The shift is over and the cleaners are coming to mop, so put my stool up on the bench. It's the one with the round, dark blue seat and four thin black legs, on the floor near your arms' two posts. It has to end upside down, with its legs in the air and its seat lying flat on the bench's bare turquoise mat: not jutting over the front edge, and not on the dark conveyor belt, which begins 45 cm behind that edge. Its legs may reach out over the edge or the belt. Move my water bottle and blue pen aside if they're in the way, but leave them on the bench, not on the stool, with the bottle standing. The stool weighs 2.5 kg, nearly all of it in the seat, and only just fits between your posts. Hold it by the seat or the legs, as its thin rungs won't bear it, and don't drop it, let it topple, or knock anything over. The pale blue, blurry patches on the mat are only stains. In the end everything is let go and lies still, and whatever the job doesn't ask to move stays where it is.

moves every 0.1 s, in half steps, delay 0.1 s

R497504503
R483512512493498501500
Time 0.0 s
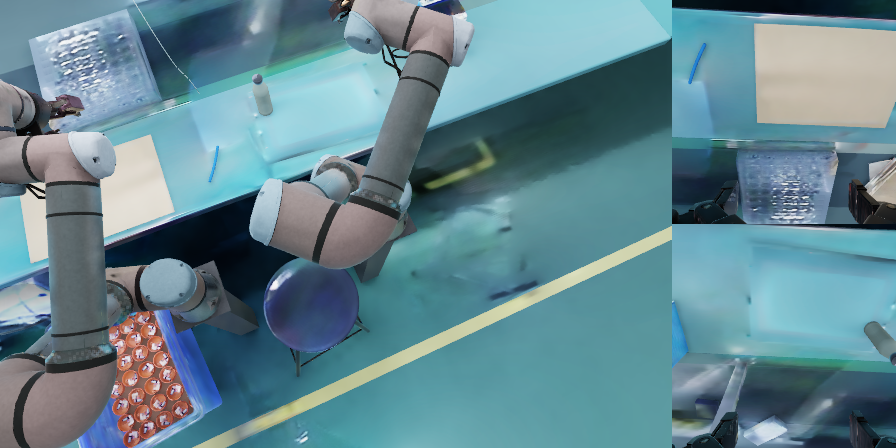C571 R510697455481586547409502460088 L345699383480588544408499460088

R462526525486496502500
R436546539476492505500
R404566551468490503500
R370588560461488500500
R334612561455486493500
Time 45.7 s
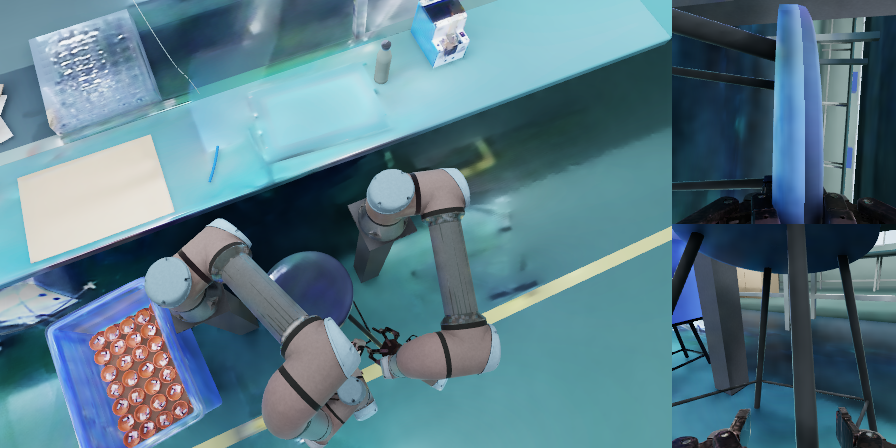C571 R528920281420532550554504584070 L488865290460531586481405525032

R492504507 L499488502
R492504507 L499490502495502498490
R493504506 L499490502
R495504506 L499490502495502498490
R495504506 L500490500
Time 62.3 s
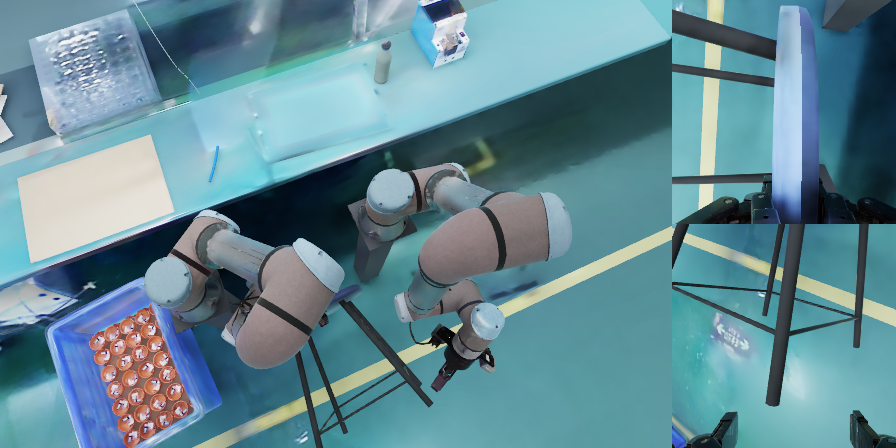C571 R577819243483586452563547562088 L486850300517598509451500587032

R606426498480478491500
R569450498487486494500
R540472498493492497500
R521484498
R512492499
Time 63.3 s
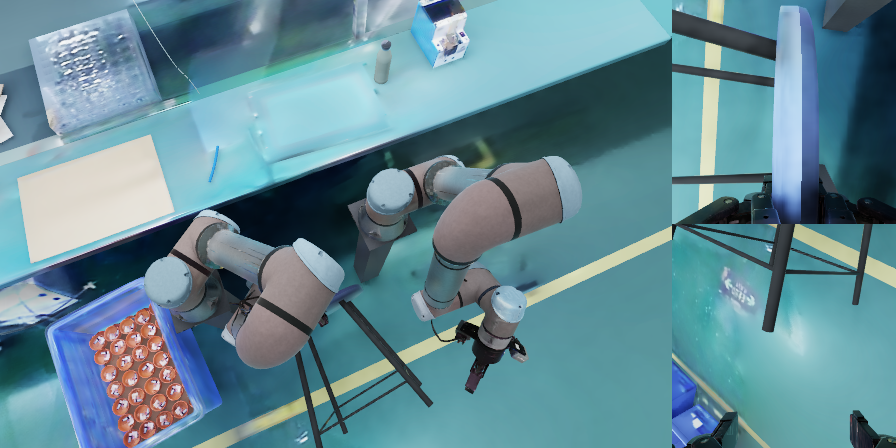C571 R594808242493581442557551564088 L486850300517598509451500587032

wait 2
L503500499
L507496499500502500490
L514490498500504500490
L524480495499508502490
L538468493499512502490
L547456493498516504490
L558442493498520504490
L566426495498522504490
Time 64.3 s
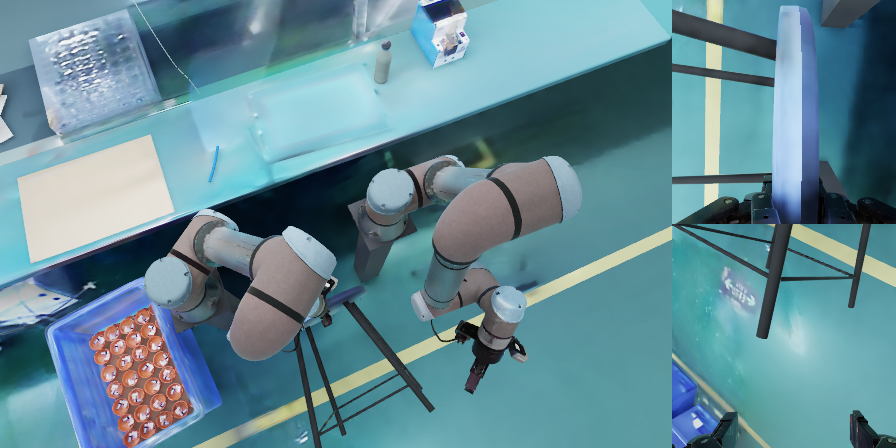C571 R594808242493581442558551564088 L490847299516598508455500589032

L571408499497524503490
L575388503496528505490
L575370510496530505490
L571350517494532504490
L565330525495534502490
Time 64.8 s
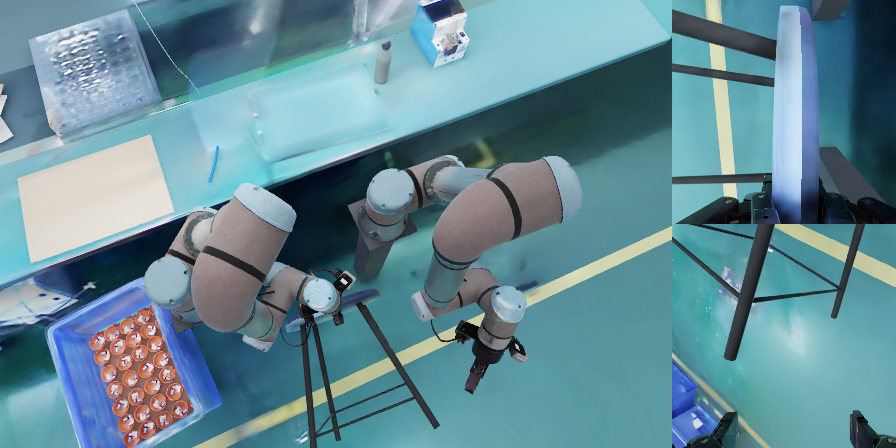C571 R594808242493581442558551564088 L501831299514599504469501595032

L555312534495534502490
L542294543494536499490
L525280551494536499490
L504270559495536498490
L483264562495536498490
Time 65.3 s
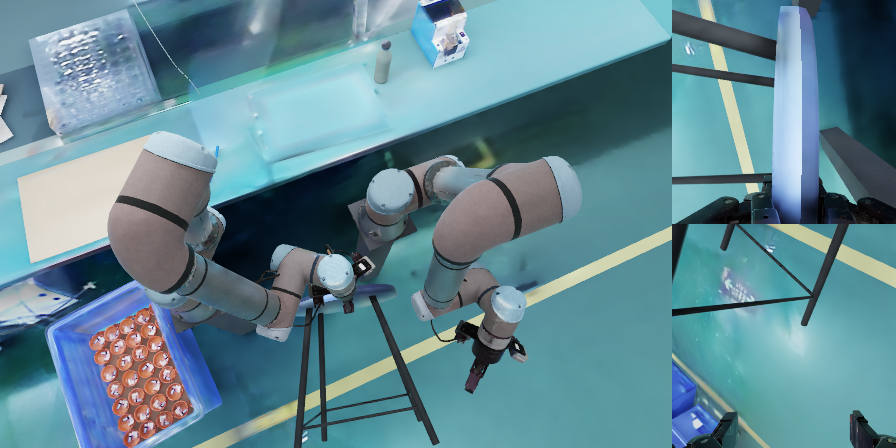C571 R594808242493581442558551564088 L508805305513599499485503599032

L461262566495536498490
L439264567495536496490
L419270567494534495490
L403280564494534493490
L388294559494532493490
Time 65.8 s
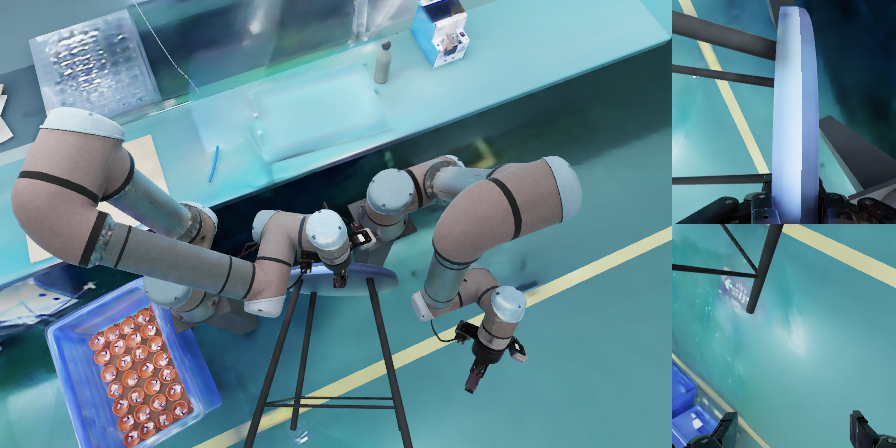C571 R594808242493581442558551564088 L502771315514599494504505600032

L380312551496530494490
L376330545496526494490
L378352537496524494490
L384372529496520494490
L396396521498518495490
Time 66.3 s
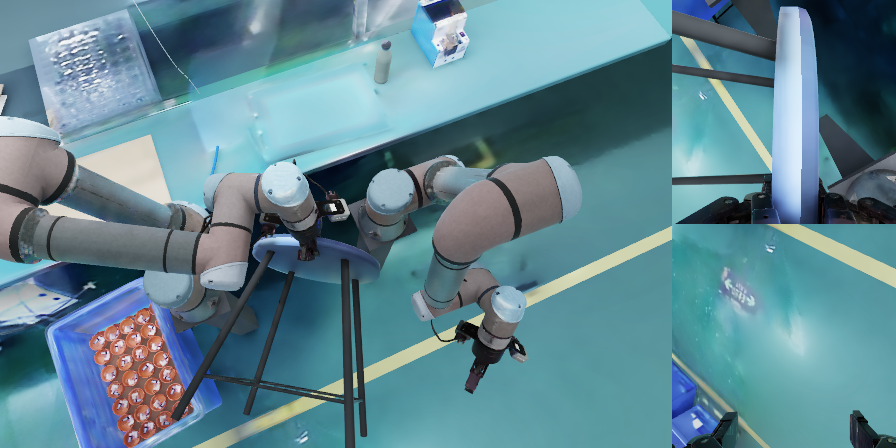C571 R594808242493581442558551564088 L485744323515598490519507598032

L414418516498514495490
L436440511499510497490
L460462506499506497490
L477476503
L489486500
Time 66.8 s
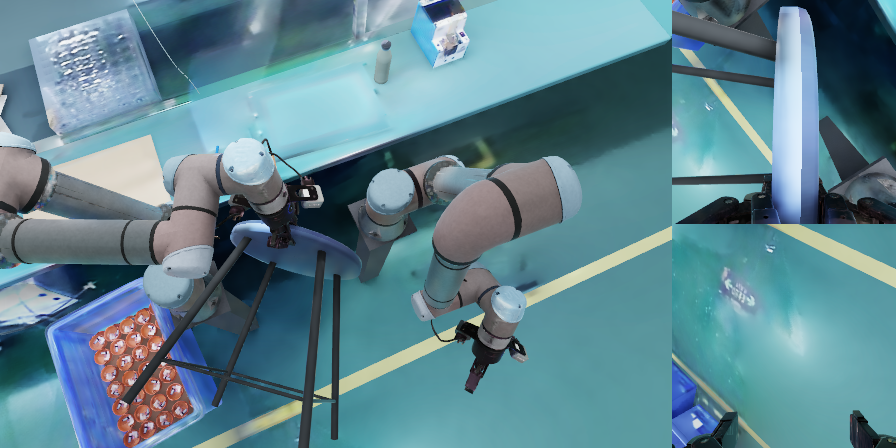C571 R594808242493581442558551564088 L472732325516598488526507596032

L496490498
L498492499
L499494497
L501494498
hold
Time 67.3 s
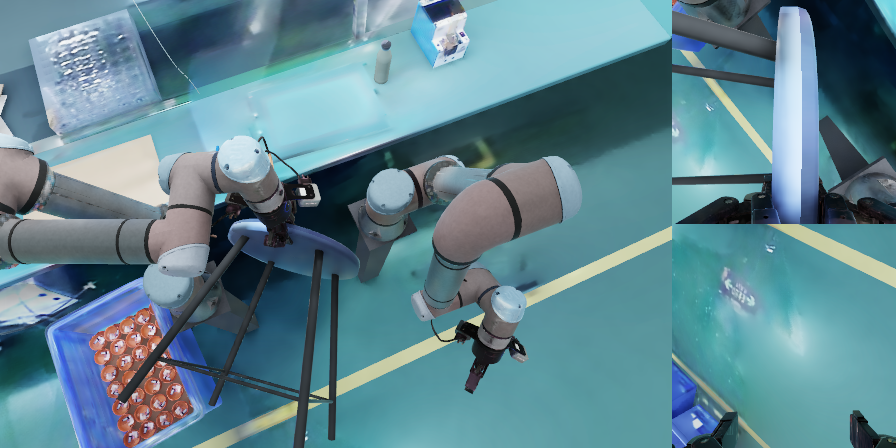C571 R594808242493581442558551564088 L472731325517598488526508596032

hold
hold
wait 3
L498498505
L495488520500494500490
L490472542500486500490
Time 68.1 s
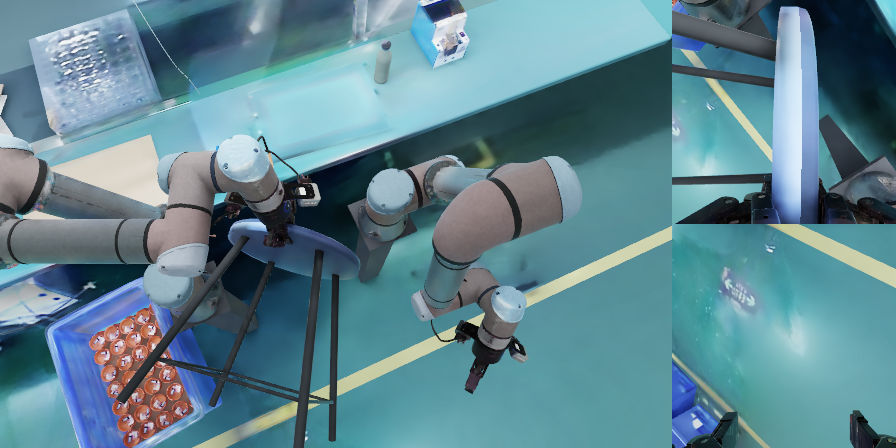C571 R594808242493581442558551564088 L472731325517598488526508596032

L479452570503476499490
L467430597503468499490
L450410625503458499490
L430390646504448500490
L405374661504440500490
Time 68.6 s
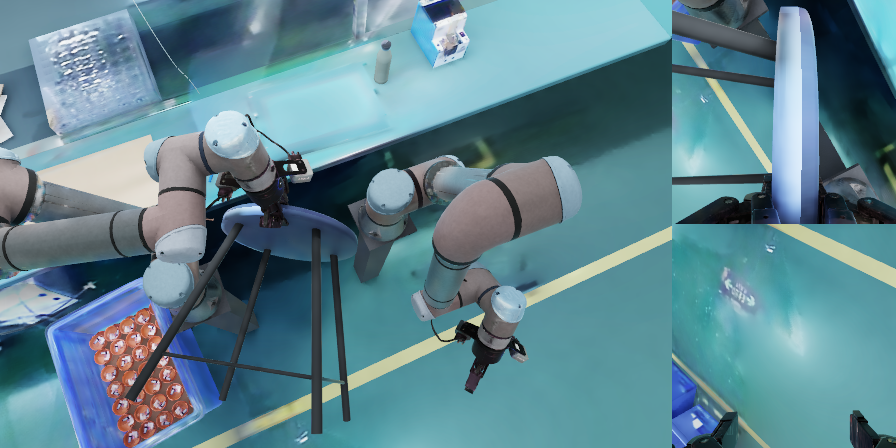C571 R594808242493581442558551564088 L468721338519598491511507599032

L375362670504434500490
L346352670504428500490
L372384628504444502490
L349380620504442502490
L328376609504438502490
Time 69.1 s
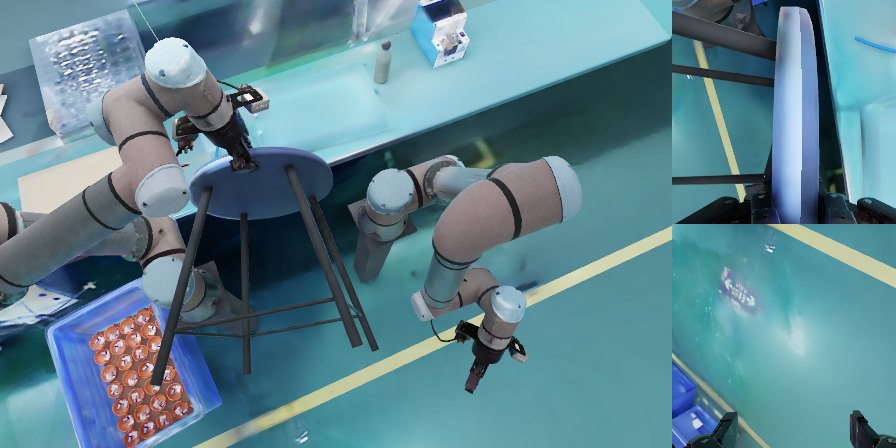C571 R594808242493581442558551564088 L449701362521598500478505597032

L294362602504430502490
L330390575504444502490
L312386557504440502490
L299384536504438502490
L279376518503432503490
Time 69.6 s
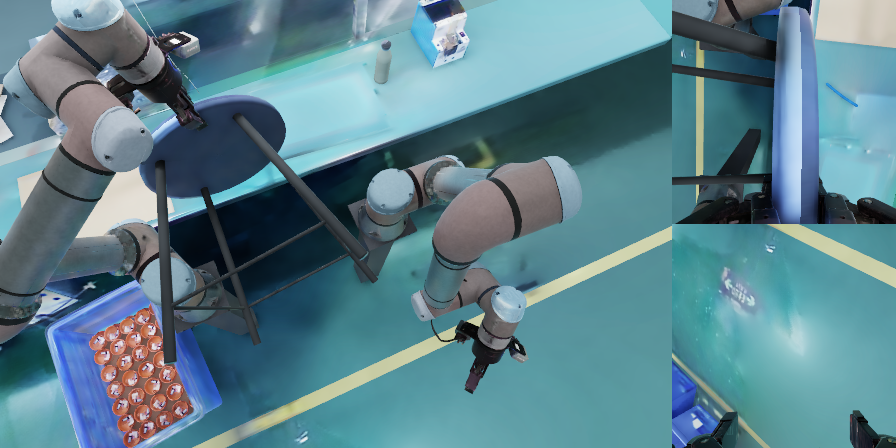C571 R594808242493581442558551564088 L425685374519598507451503587032

L323402508503446503490
L319402488501444503490
L324406471501444503490
L319404453501442503490
L325408441503442503490
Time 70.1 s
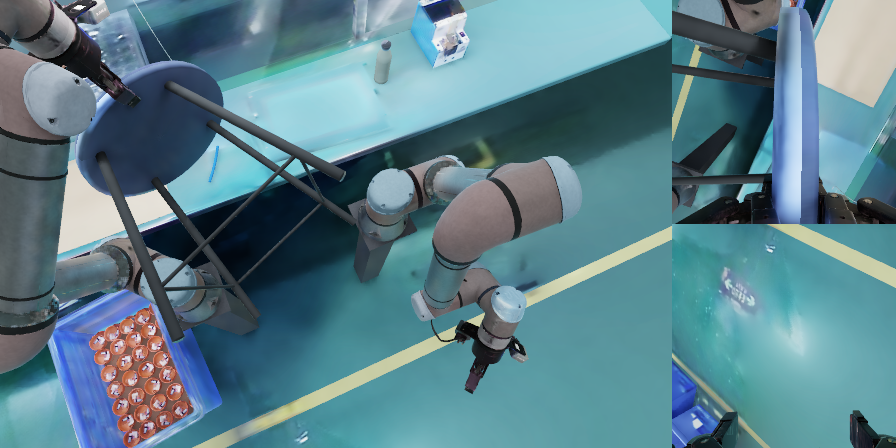C571 R594808242493581442558551564088 L396668375514598514427501568032

L342416433503446503490
L367428431501454503490
L395444437501462503490
L426460451499472502490
L453474468499482502490
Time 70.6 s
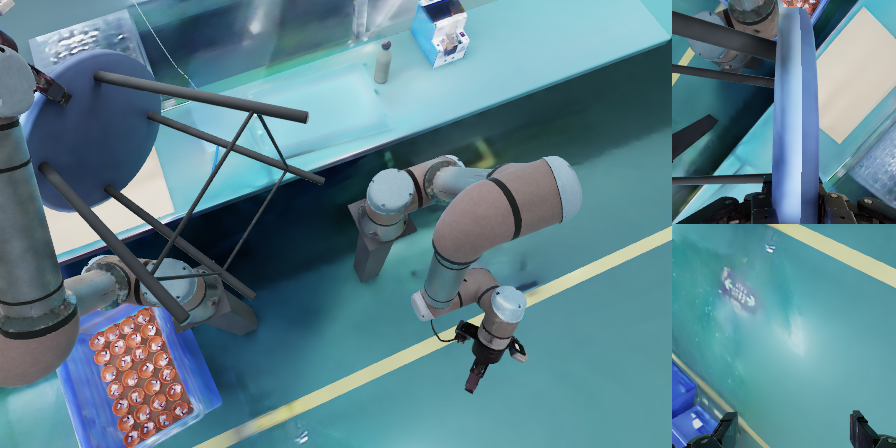C571 R594808242493581442558551564088 L374656366509598518412500547032

L473486481499490502490
L484494491
L491498496
L495500498
hold
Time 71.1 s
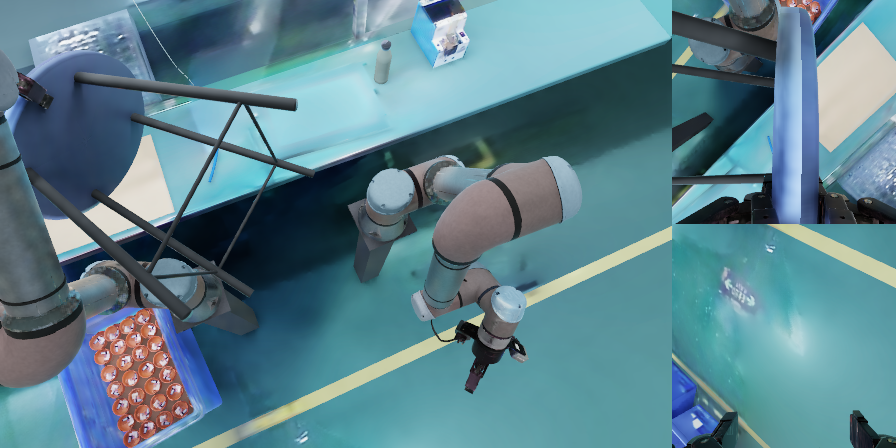C571 R594808242493581442558551564088 L369654363507598518409499541032

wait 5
L501500503
L501502512501496498490
L503504523499490497490
L504508539499484497490
L505512557496478498490
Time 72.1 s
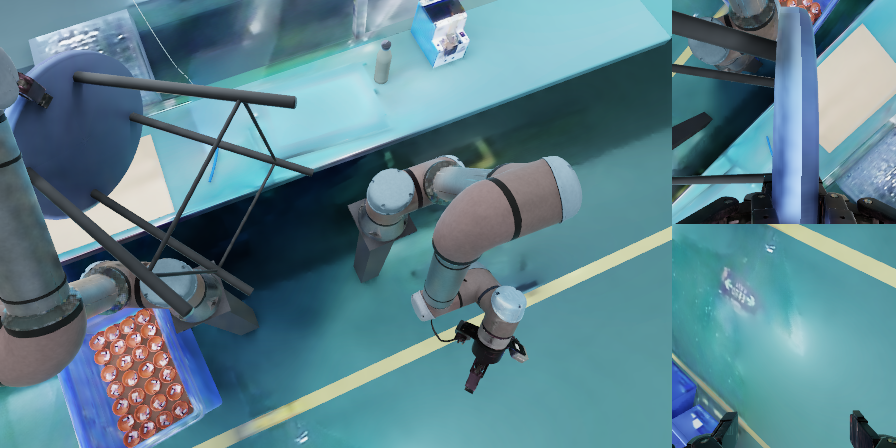C571 R594808242493581442558551564088 L369654364507598518408499539032

L508518574496470498490
L510522590496464498490
L514526605496458498490
L519532618496452498490
L522538631495448498490
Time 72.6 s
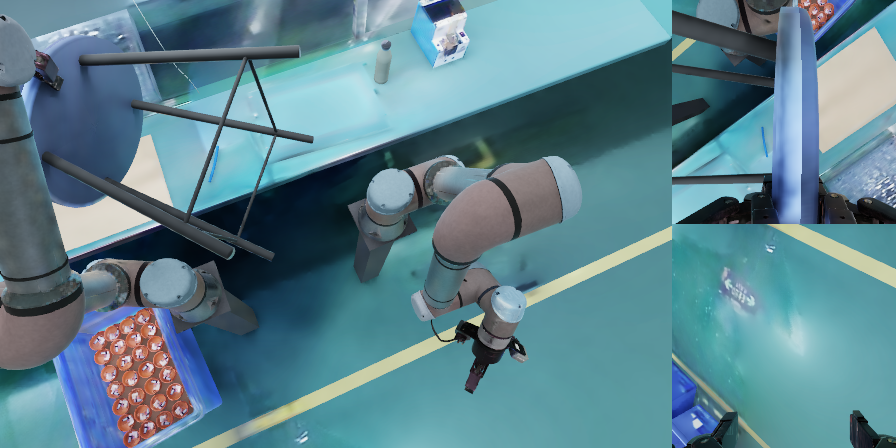C571 R594808242493581442558551564088 L370657377505598517402501522032

L529544640495442498490
L533552649495438498490
L540558654496434498490
L546564659498432499490
L552572662498430499490
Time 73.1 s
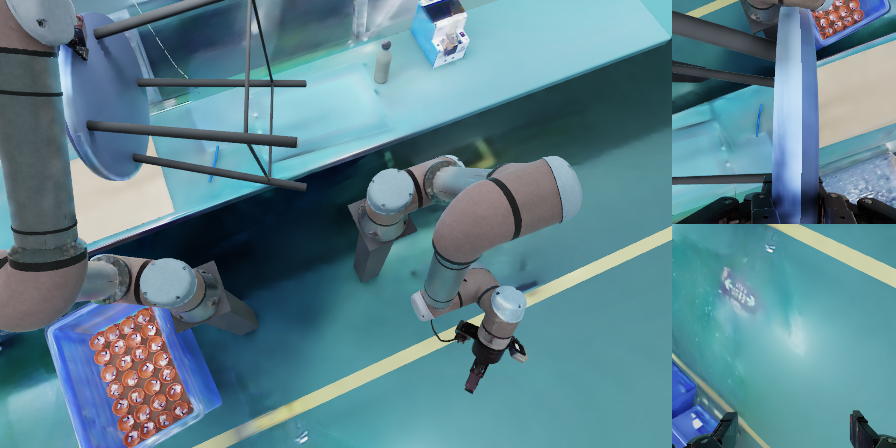C571 R594808242493581442558551564088 L375664399501599515400502491032

L558578662498428499490
L564584663500426500490
L570590661501424498490
L576596657503424499490
L580600653504424500490
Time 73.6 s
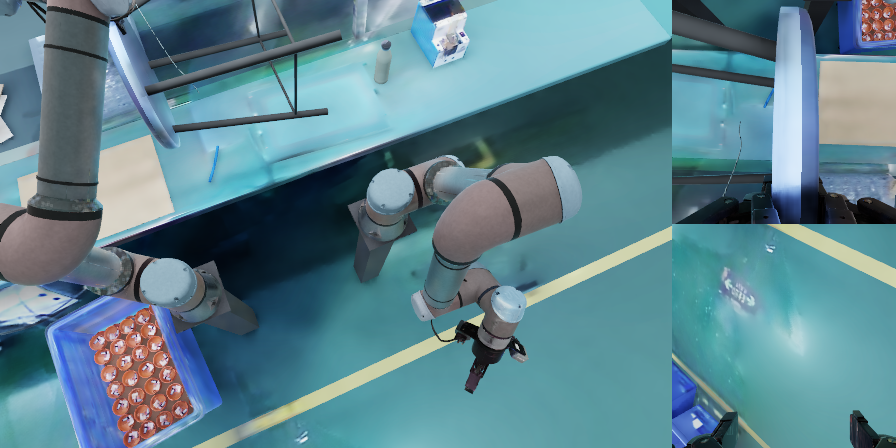C571 R594808242493581442558551564088 L383675421496599514410502457032

L585604646504426500490
L586606640506426501490
L587608632506428501490
L589608624508430501490
L588606612508434501490
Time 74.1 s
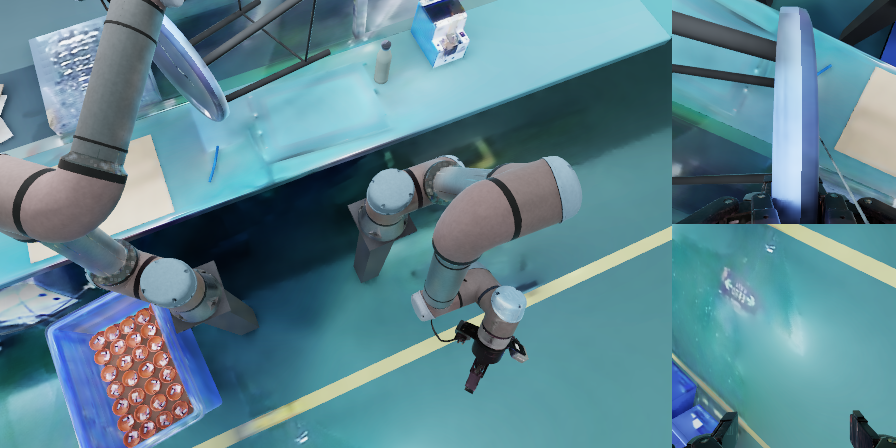C571 R594808242493581442558551564088 L396691443490599513433503426032

L587604603509438500490
L583600593509442500490
L578594584509446500490
L572588574509450500490
L565578565509454500490
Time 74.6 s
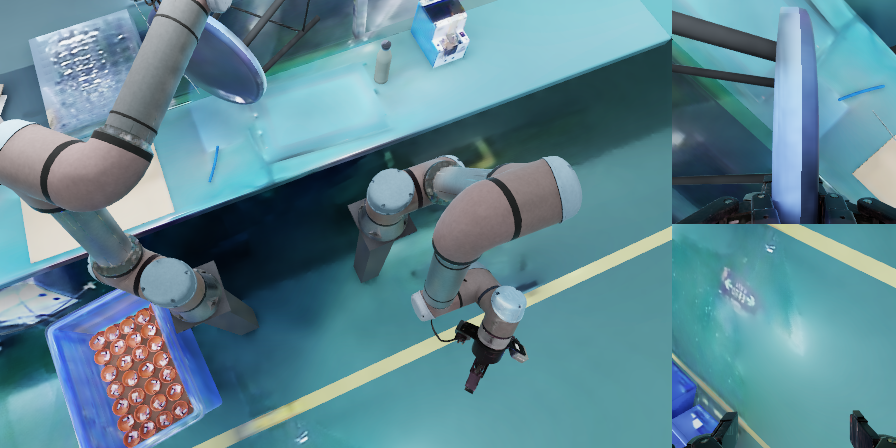C571 R594808242493581442558551564088 L408707458486598513460507409032

L557570554508460501490
L548558544506468501490
L540546533506474501490
L529532524504482500490
L518520515504488500490
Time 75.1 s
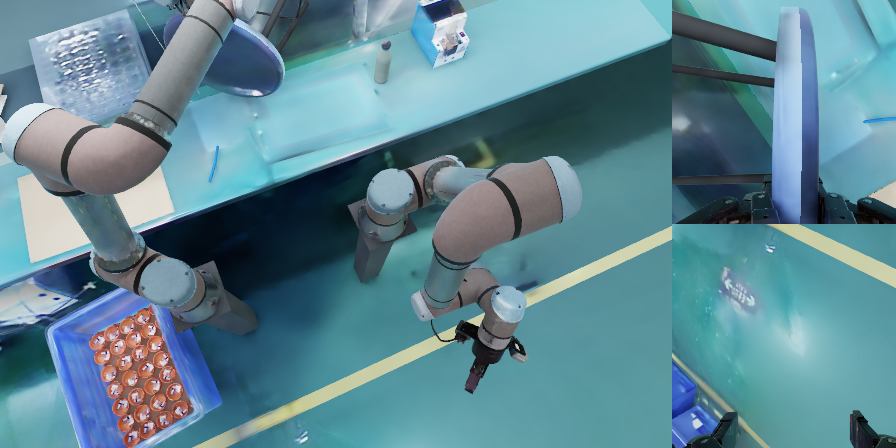C571 R594808242493581442558551564088 L417717466483598514478510403032

L509510509502494501490
L504504506
hold
hold
L499496502
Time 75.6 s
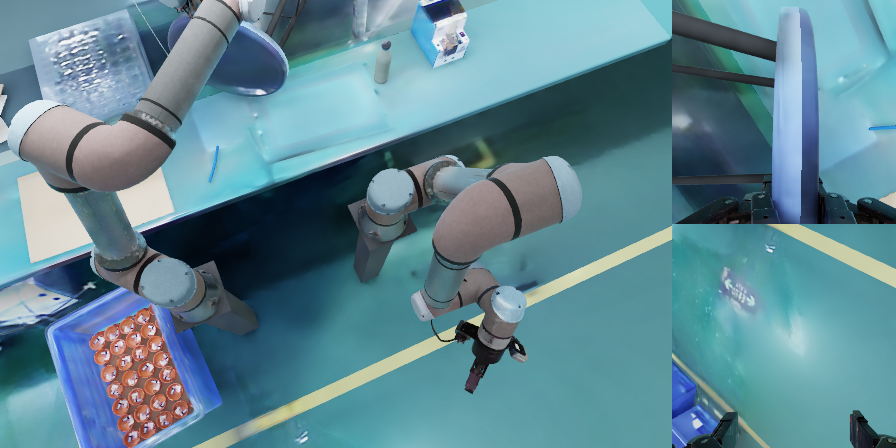C571 R594808242493581442558551564088 L418720467482597514482510402032

L500496500
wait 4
L500500500
L500504500503500499490
L500506500
L500510500
L501512498
L501522498504500500490
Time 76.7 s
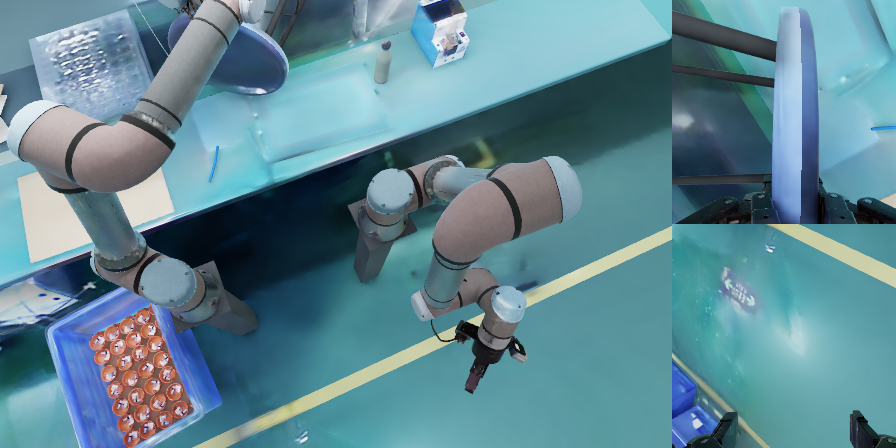C571 R594808242493581442558551564088 L419720467482597515482511402032

L501530498507500499490
L501532498507500499490
L503532499507500499490
L501528498507498499490
L501524498505498498490
